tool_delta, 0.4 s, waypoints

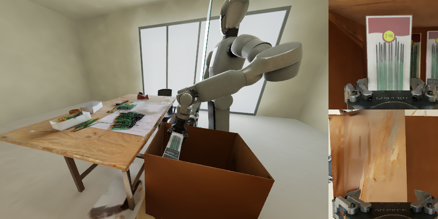R 191 471 730, -39 19 -90, 10 98 16, 101. L 69 407 530, -16 99 5, 94 17 -28, 80. Camera 362, 0 34 94, 100 0 0

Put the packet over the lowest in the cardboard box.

R500503501500500500501 L496553615489500500485
